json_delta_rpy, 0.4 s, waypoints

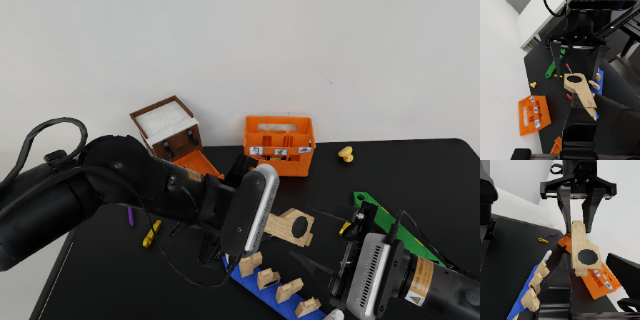R 193 -46 266, 54 83 -17, 77 -40 49, 66. L 198 14 294, 12 -68 -73, -78 39 -49, 28. Camera 27 36 628, 65 3 -76, -1 -100 -4

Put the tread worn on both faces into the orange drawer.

{"right": {"position": {"x": 0.6, "y": -1.5, "z": -1.9}, "rotation": {"roll": -0.1, "pitch": -0.7, "yaw": -0.4}}, "left": {"position": {"x": -0.3, "y": 0.2, "z": 1.0}, "rotation": {"roll": 0.1, "pitch": 0.4, "yaw": 0.2}, "grip": 0.23}}
